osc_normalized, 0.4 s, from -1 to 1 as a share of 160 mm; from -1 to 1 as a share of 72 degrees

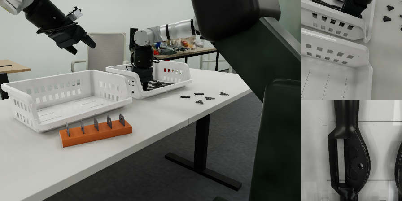R 387 -113 27, 11 1 -99, 0 -100 -1, 38. L 367 197 239, -4 -75 -66, -95 -19 27, 89. Camera -387 640 307, 66 -69 -30, -73 -69 0

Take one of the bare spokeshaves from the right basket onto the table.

[-0.003, 0.006, -0.023, 0.003, 0.001, -0.002, 0.15, 0.000, 0.000, 0.000, 0.000, 0.000, 0.000, -1.00]
